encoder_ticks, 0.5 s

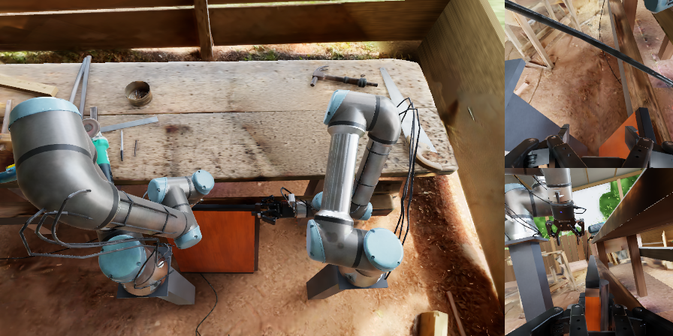R joints 77 -18 137 -128 -13 22, 261 -16 -149, 2 100 -4, 98 -2 -21, 28. L joints 24 -85 153 -122 -83 26, 195 331 -44, -12 58 -80, 99 -2 -16, 76. Camera -194 25 1074, 47 -3 -88, -4 -100 1
2922,1842,3602,589,1905,2295,28,2319,1085,3792,655,1104,2340,76

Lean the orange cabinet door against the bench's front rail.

2926,1839,3594,596,1911,2297,0,2308,1066,3790,675,1097,2331,76
